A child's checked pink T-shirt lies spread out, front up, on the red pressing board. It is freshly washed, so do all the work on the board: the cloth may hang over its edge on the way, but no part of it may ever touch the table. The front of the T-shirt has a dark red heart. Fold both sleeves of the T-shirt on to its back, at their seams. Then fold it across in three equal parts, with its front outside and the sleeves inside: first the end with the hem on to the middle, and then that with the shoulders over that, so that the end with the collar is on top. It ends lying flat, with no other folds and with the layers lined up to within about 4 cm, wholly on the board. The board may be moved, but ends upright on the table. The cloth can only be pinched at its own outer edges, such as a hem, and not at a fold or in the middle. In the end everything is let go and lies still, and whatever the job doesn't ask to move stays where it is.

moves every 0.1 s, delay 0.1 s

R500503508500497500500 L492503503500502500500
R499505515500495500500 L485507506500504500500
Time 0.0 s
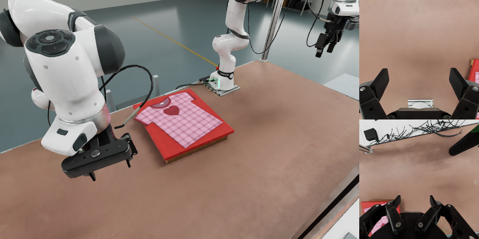C541 R456619331504600503409505459088e385553428 L663602477505600495415501447088e596552580

R498509528500490499500 L472512511500507500500
R497511539499487498500 L461515516499510500500
R496510543499486498500 L458514519498512500500
R494509548498486497500 L456514524497513499500
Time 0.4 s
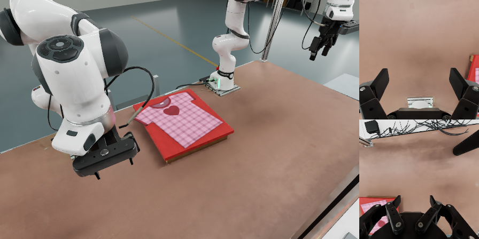C541 R456623337503600505413505451088e384552430 L657606478503600497413501451088e595551582

R493509549498485497500 L456514526497513499500
R492511550498485497500 L455516527497514499500
R493509541498488497500 L464513524498512498500
R493510541499488497494 L465514523498512498494
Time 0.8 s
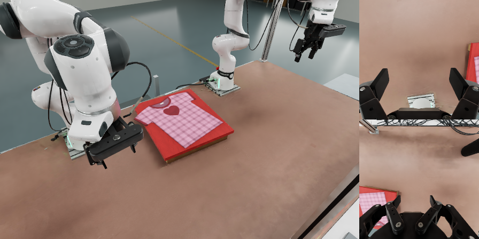C541 R456627349504600505420506440088e378550438 L644611483500600496408498460088e591549592

R494510542499487497494 L464514523498512498494
R495511544499485496494 L462516523497513498494
R496512547499485496500 L459516523497514498500
R496512549499485495500 L457516524497514498500
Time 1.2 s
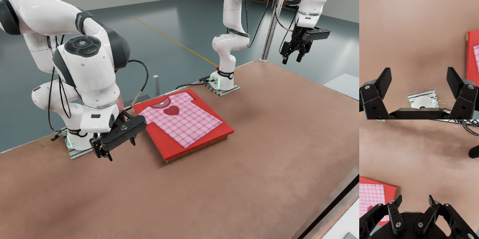C541 R454631360503600506429506430082e374549444 L633616487499600496405497469081e587548600

R496512551499485495500 L456516525497514498500
R496508542499488495500 L465512521496511498500
R496508542499488495500 L466512520496512498500
R497508543500487495500 L465513521496512498500
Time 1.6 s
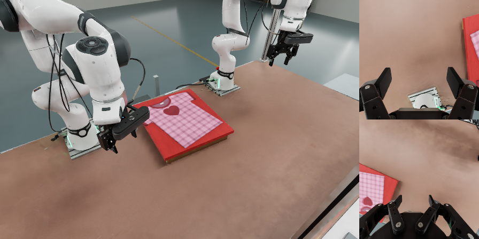C541 R453635372503600506439507421082e368548451 L621621492498600496402497480081e585549608

R497510545500486495500 L461515521496513499500
R498511548500485495494 L457516522496513499494
R498511549500485494494 L455516522496514500494
R497511550500485494494 L454516522496514500494
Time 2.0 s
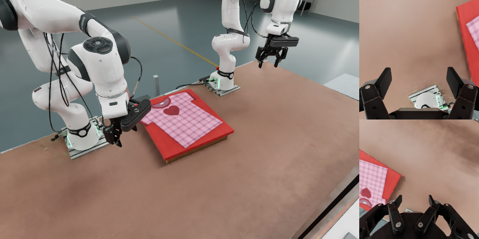C541 R453639383503600507451508413079e363549456 L611627497498600496400498490078e583550615

R497508541500488495500 L463511518496511501500
R496508540500488495500 L463511518495511502500
R497508541500487494500 L461512518495512502500
R498509544500486494500 L457513519495512502500
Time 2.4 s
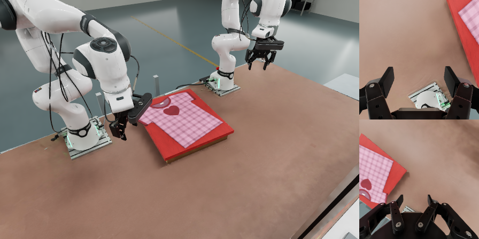C541 R452642393503600508461508408076e358549460 L601631501498600497400498500075e582551621

R498511547500486494500 L454515520495513502500
R497511549499485494500 L452515521495513502500
R497511549499485494500 L453515522495514503500
R497508540500488495500 L463511518495511503500
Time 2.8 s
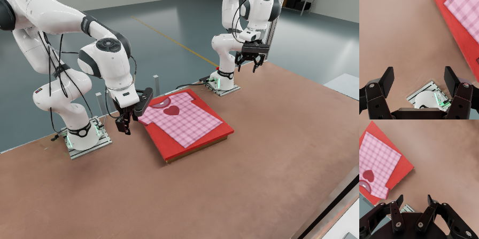C541 R451647407503600509476510403076e352551464 L587637506497600496401497512075e583553627

R496508539500488495494 L464511518495511503494
R497508540500488494494 L462511518495511502494
R498510543500486494494 L458513519496512502495
R497511546500486494500 L454514520496513502500
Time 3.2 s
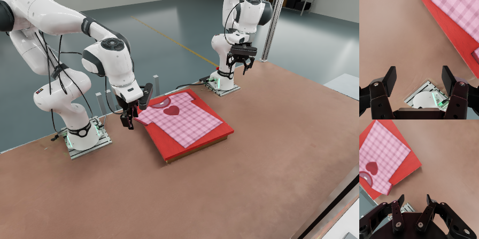C541 R451651418503599510489510401070e347553466 L577642510495600496402496522069e584555631

R497511547500485494500 L454515520496513503500
R496511547500485494500 L454515520495513503500
R497507537500488495500 L465511517495511503500
R497508537501488495500 L465510517495511503500
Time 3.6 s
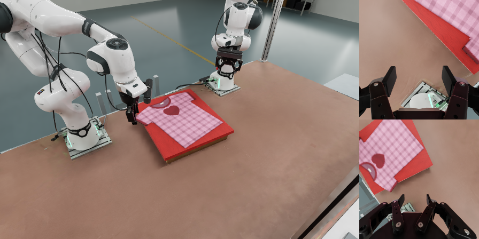C541 R450655430503599510504510401070e342554467 L564648515494600497406495533069e585556633

R497508539501487495500 L464510518496511503500
R498510542501486494500 L460512518496512503500
R497511545501486494494 L457514519496513503494
R497511546501486494494 L455515520496513503494
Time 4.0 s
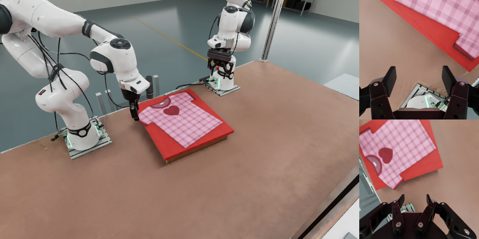C541 R449658440503599511515511402070e339555466 L555652519493600497409495540069e587556634

R496511546501485494494 L455515520496513503494
R497508536501488495500 L465511516496511503500
R497508535501488495500 L465512515497511503500
R497508537501488495500 L463513514497511503500
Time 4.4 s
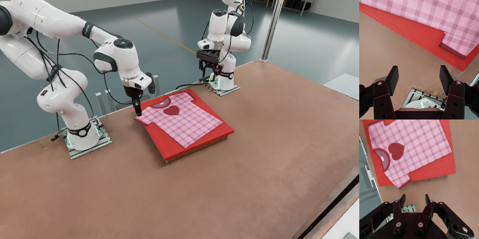C541 R448663453502599512530510405063e335556464 L541657524492600496415495552064e589556634

R497510540501486495500 L459516515498512503500
R497511544501485495500 L455519516499513503500
R497512545501485495500 L454521516499513503500
R498513545502485496500 L453521516500513503500
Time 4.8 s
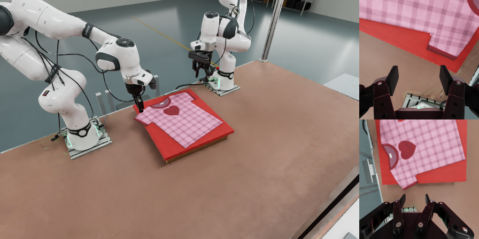C541 R448666465503599512543509410063e334557461 L531661529490599495420495560064e590556633

R499511536502488497500 L462517512500511503500
R499512536502488497494e506497497 L461517513500511503495
R500514538503488498494e512494498 L459517513500511503495
R500516542502486498495 L455517514500512503495
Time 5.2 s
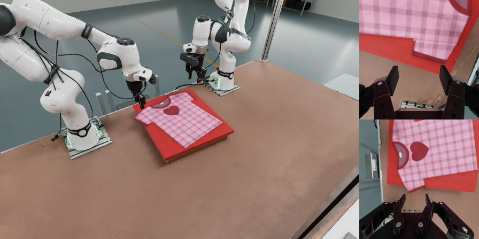C541 R446669475504599512554508416061e334556459 L520667533489599496427495568061e589553627

R500517545502485498500 L451518515500513503500
R500518547502485498500 L449518516501513503500
R500517548503485499500 L448519516501513503500
R501513539503488499500 L458515512501511503500
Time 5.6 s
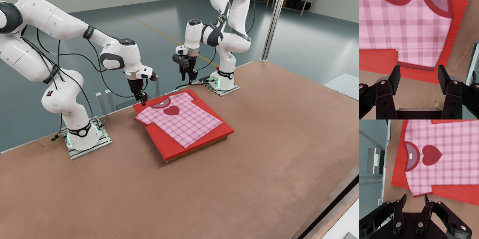C541 R445674487504599512566506425058e338555459 L509672538488599496435496576058e586551621

R502511537503489500500 L460514511502510503500
R504509535503490500500 L464512510501509503500
R504508534503490500500 L466510509501508503500
R503507532503491500500 L469509509501508503500
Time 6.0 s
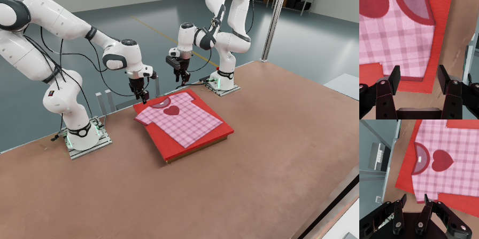C541 R445677496503599512574506433058e344552458 L499677542487599498442495581058e581550613

R503506528504493500500 L473508507501507502500
R503504522504495500500 L479505505500505502500
R503503519503496500495 L482504503500505502495
R502503517503496499495 L484503502500505502495
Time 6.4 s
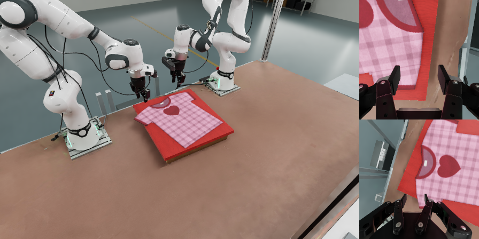C541 R445679501502599513578506438058e349551458 L493679544486599499446493584058e578549609

R502502518503496499495 L485503502499505502495
R502502518503496499500 L485503503499505502500
R502502518503496500500 L485503503499505501500
R502502517503496500500 L485503503499505501500
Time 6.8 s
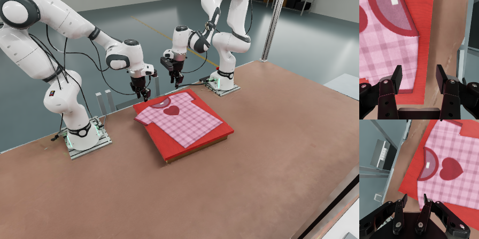C541 R444680504503599513580506440053e350551459 L491680545485599500448493585053e577549607

R502502514503497500500 L488502501499504501500
R502501512503498500500 L490501499499503501500
R502500510 L493500498499503501500
R502500509 L494500498
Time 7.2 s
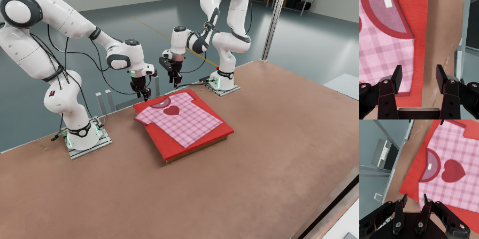C541 R444681506502599513581506442053e352550459 L489681546485599500449492586053e576549605

R503499509 L494499498499503501500
R503499508 L495499498499503501500
R502499507 L496500498
R501500505 L497500499
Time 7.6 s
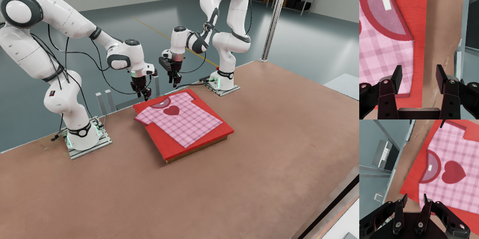C541 R445681507502599514582507443053e353550459 L488681546484599500451492587053e575549605

R500500503
hold
hold
hold
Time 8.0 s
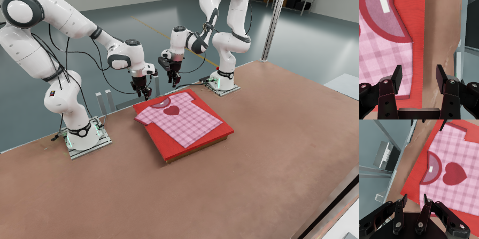C541 R445681508502599516582507443053e353550459 L487681546484599500452492587053e575549604

hold
hold
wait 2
R501508498 L502508499
R502516497 L503516497
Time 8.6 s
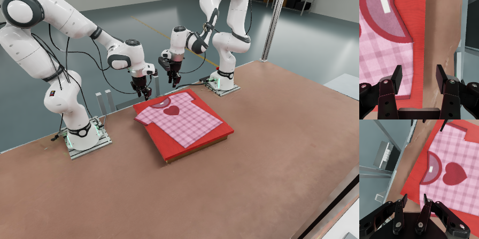C541 R445681508502599516582507443053e353550459 L487681545484599500452492587053e575549604

R503527495 L505527495
R502534493 L506533494
R501535492 L507534494
R501528493 L507526495
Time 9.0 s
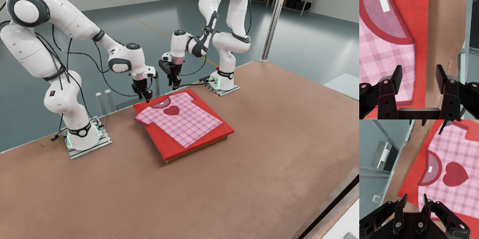C541 R446686508503599516582506443053e359549459 L487687545484599500452492588053e573549600

R501523494 L506521495
R501518495 L506516495
R501515495 L506513495
R501513495 L506512495
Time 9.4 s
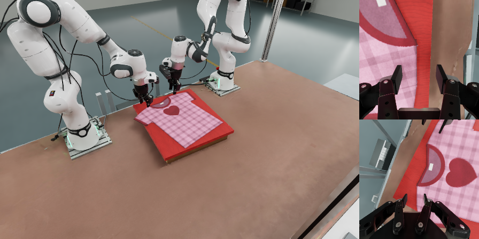C541 R446693507502599516582508443053e368549460 L488693544484599501453492588053e569550593

R501512495 L506511496
R500512494 L506511496
R500513494 L506511497
R500511494 L506509497
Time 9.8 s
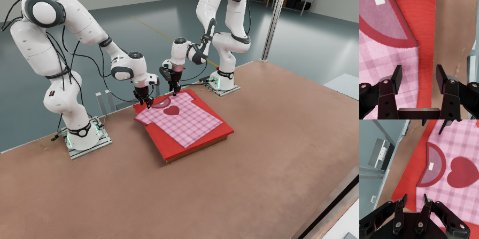C541 R447695507502599516582508443053e371549461 L488696544484599501453492588053e567551591

R499509494 L505506498
R499506495 L505504498
R499504495 L505502497
R500502495 L505501497
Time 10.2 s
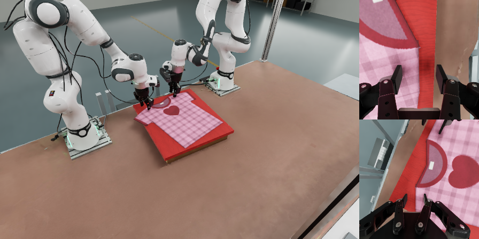C541 R447698507502599517581508443053e374549461 L488698544484599501454492588053e566551589

R500502495498499499473 L505501497499498499472
R500502495498499499473 L505501498499498499472
R499502495499499499460 L503501500499498500460
R499502496499499500463 L500501507500499500464
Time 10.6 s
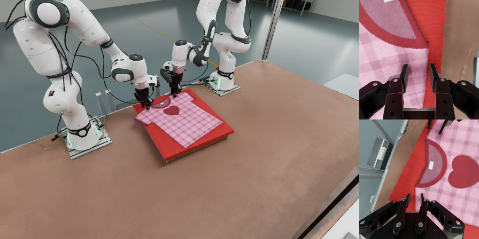C541 R447698507502599516582508443031e374549461 L489698541484599499452493588030e567551588

R498502497499499500474 L500503510501500499474
R497502496499500501485 L501502508501500499486
R498502497499500501488 L502502505501500499488
R498501497499500501488 L502502504501500500488
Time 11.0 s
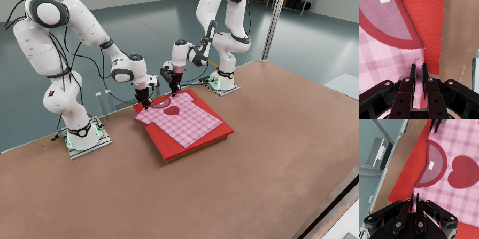C541 R447698506503599516582507443012e374549461 L489698542484599499452493588012e567551588

R498501497499500501488 L502502504500500500488
R498501498 L502502504
R498501498 L502501504
R498501498 L502501504
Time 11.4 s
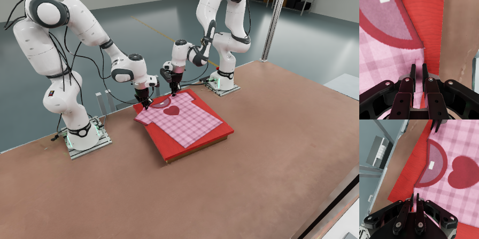C541 R447698506503599515583506444012e374549461 L489698542484599499452493588012e567551588

R498501498 L502501504
R498501498 L502501504
R498501499 L502501504
R498501499 L502501504
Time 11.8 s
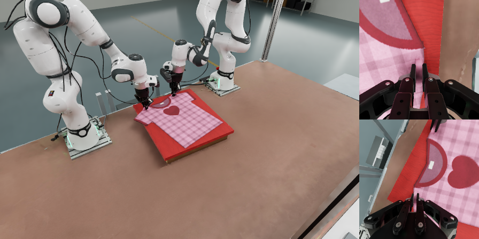C541 R447698506503599515583506444012e374549461 L489698542484599499452493588012e567551589

R498501499 L502501504
R498501499 L502501504
R498501499 L502501504
R498497500501502499490 L501497503
R499493501503503498490 L500493502
R498483501506505494490 L501483503
R498473501509508489490 L503473503
R498459502512508484490 L505459503499501500490
R499446503513509479490 L505446501498502500490
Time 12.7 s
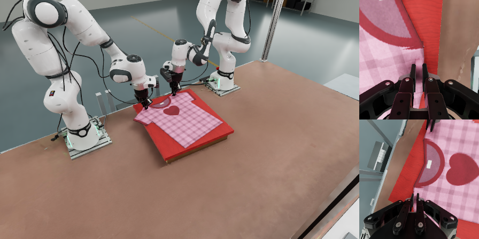C541 R447697505506598520579508439012e370549460 L489697543485599500451493587012e568551591

R500435505512509479490 L506434499496503502490
R500428507511509481490 L507427499495504504490
R501419508508509485490 L511418500494504506490
R501413510507510489490 L515413500493504507490
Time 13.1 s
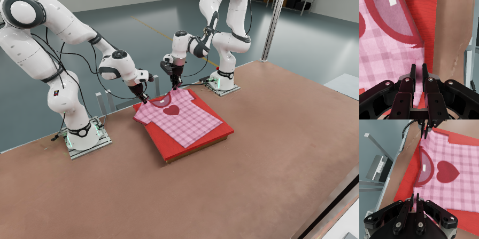C541 R447684506522594526573502432012e351551455 L491684543486599498452495587012e575549603

R501408511504510491490 L519409502493504508490
R502429507502507493490e416545502 L516430503495504507490
R503428508501507494490e430545509 L516429505495505508490
R504425510501508495490 L516427506495505509490
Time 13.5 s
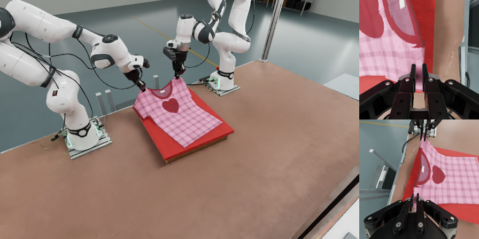C541 R447666507529592527567501426012e327559452 L495666542483598493453498588012e586551619

R506416513501509496490 L517419506495505510490
R505431515502506496490 L512434507496505509490
R504429515502505496490 L512429508496505509490
R502427514502506496490 L512426508495506510490
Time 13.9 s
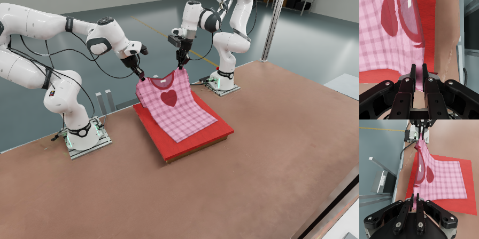C541 R448649508532592524561499420012e315568456 L500649541478597488453500588012e596556632

R503421513502507497490 L514420505495505510490
R503415513503507497490 L516416503495504511490
R504417511503506497490 L517418501495503511490
R504420508503505497490 L518421499495503510490
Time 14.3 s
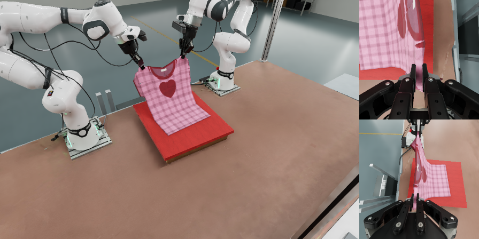C541 R450632509535591520554498416012e312571460 L503631542471594484453500588012e604562640

R503425506503504497490 L517426497495502508490
R503428505503503497490 L516429495496502506490
R501432506503501498490 L513433495497502504490
R499435509503500498490 L510436496497502502490
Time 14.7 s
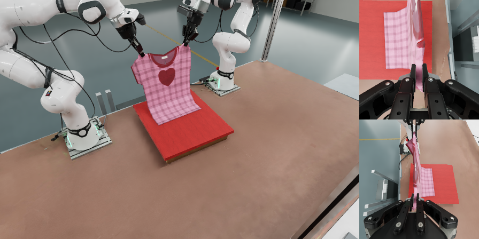C541 R452611507538591518547498412012e313571463 L507611541463591481452499588012e609566644

R496436516503499499490 L505437503498502501490
R493437524503499499490 L501437509
R491441531503498499490 L497441515
R489445535502497499490 L494445518
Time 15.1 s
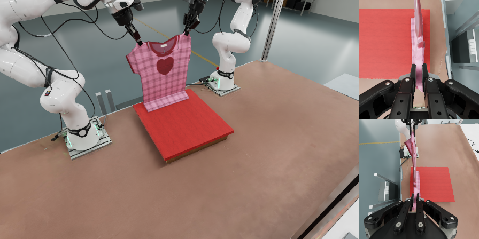C541 R451597508539590518545498411012e314571465 L507596542461590480452499588012e608566645

R490455532502497500490 L493457515
R492464528501497500490 L494466512
R495475522501497500490 L496477506
R497482518501497500490 L499483502
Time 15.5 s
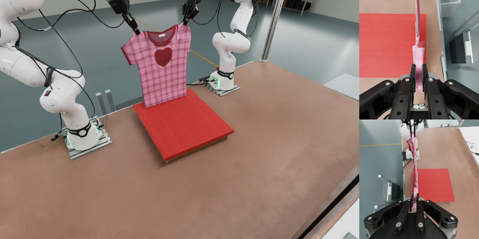C541 R448587513539590519545499411012e316569465 L505586547460589479452499588012e608566645

R497486515502497500490 L500486499
R497486514502497499490 L501487499
R497486514502497499490 L501487499
R496485515502497499490 L501486499
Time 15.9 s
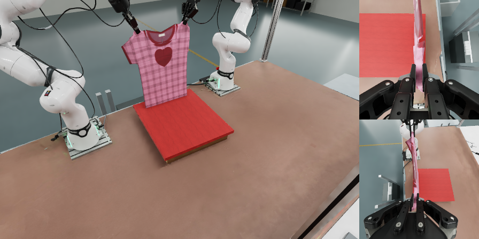C541 R449586513539590518545499411012e317568465 L505586548461590480452499588012e608566644

R496487514502497499490 L501487499
R497491512502497500490 L501491498
R498496508 L501496498
R499500506 L501500498
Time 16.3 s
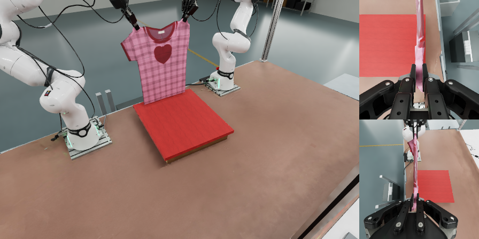C541 R448582516540590519546498411012e317568465 L505582548461590479453500588012e607565644

R499502504 L501501499
R499502503
R499501502
hold
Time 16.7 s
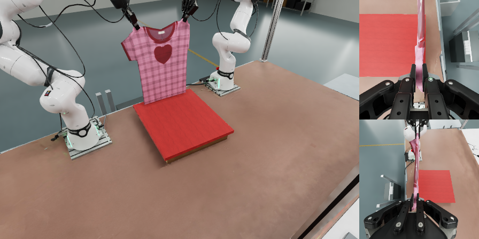C541 R448583517539590520547499412012e318567465 L505582547461590480453499588012e607564643

hold
hold
hold
hold
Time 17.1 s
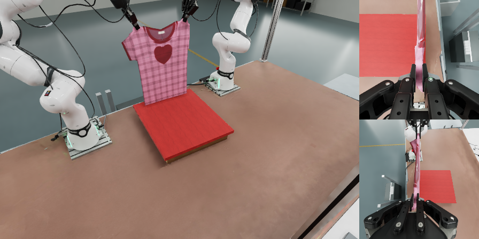C541 R448583517538590521548500412012e318567464 L505582547461590480453499588012e607564643

hold
hold
hold
hold
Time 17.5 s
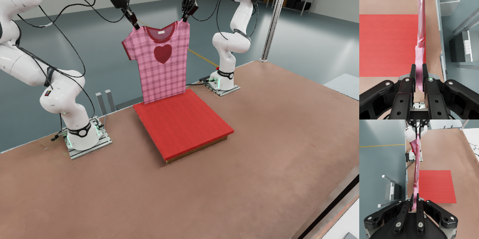C541 R448582517538590521548501412012e318567464 L505582547461590480453500588012e607564643

R500501498 L501501500
R501502497 L502502499
R502503495501500500490 L503503496501500501490
R503503492 L504505494
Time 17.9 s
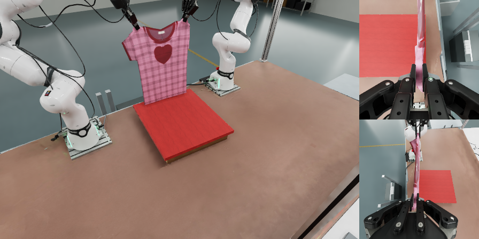C541 R448583517538590521547501412012e318567464 L505582547461590480453500588012e607564643

R505505489503499501490 L506508490503501502490
R507507487503498501490 L506510488504501503490
R509511484504497501490 L506514485505502503490
R510515483505496501490 L505517483506502504490
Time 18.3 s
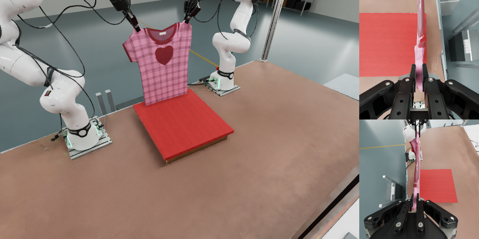C541 R449584514537590524547504412012e318567463 L508584544461590482454498589012e607564642

R510520483505496502490 L502521482507502505490
R509524482505496503490 L500524482507502505490
R508527483504496503490 L499527483507503506490
R508530484504496503490 L498529484507503506490
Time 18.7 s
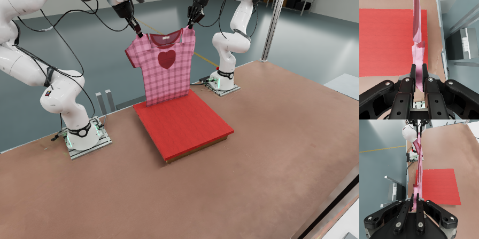C541 R452590508535589530548510413012e318566461 L512590539459590487455493589012e608563640

R508532485504495503490 L498531485507502506490
R508533486504495503490 L498532485507502506490
R510533483505495503490 L499532483507502506490
R511533481505495503490 L501532480507502506490
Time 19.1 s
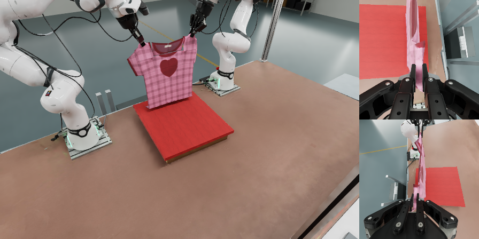C541 R455599503532588535550516415012e319566459 L515599533456590493458486590012e608561637

R514533476506495504490 L504532475508502507490
R516532473507495504490 L506532471509503507490
R512523481505496504490 L502523478507502506490
R513522479505496504490 L503521476507502506490
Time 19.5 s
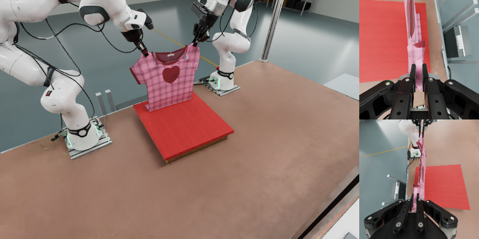C541 R459608495528586542551523417012e321564457 L519608526452588500461479590012e607559632

R514521477505495504490 L504521473508502505490
R513518478504495503490 L504517475507501505490
R516521474505495504490 L506518469508501506490
R517524471506495504490 L507520466508501506490
